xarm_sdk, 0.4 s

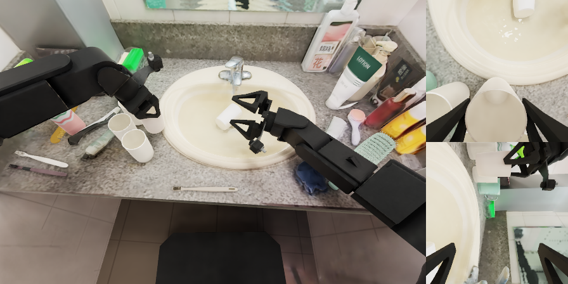R 564 -37 100, 39 92 -3, 3 2 100, 99. L 562 200 126, 23 -25 -94, -74 -68 0, 61. Base. Camera 217 27 528, 50 0 -87, -1 -100 -1
right.set_servo_cartesian([564.2, -36.8, 99.9, 91.5, -1.4, 156.7])
right.set_gripper_position(838)
left.set_servo_cartesian([561.6, 199.9, 125.5, -180.0, -19.8, -47.5])
left.set_gripper_position(522)
base.move(0.0, 0.0, 0.0)

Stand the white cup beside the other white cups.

right.set_servo_cartesian([564.2, -36.8, 99.8, 91.6, -1.4, 156.8])
right.set_gripper_position(850)
left.set_servo_cartesian([554.8, 212.2, 117.4, -180.0, -20.1, -47.8])
left.set_gripper_position(475)
